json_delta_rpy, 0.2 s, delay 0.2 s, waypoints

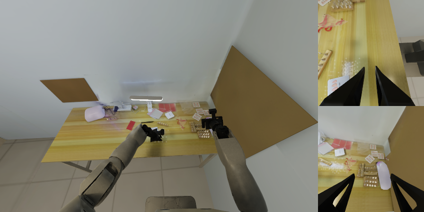R 609 -288 276, 82 -8 -57, 2 -99 16, 89. L 561 73 67, -2 -62 -78, -100 4 0, 26. Base. Camera 161 61 978, 64 2 -77, -1 -100 -4

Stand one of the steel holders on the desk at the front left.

{"right": {"position": {"x": 0.1, "y": 0.1, "z": 0.4}}, "left": {"position": {"x": 0.8, "y": 0.6, "z": 0.7}, "rotation": {"roll": 0.1, "pitch": -0.3, "yaw": 0.2}}, "base": {"forward": 9.8, "left": 1.6, "turn_left": 0.0}}
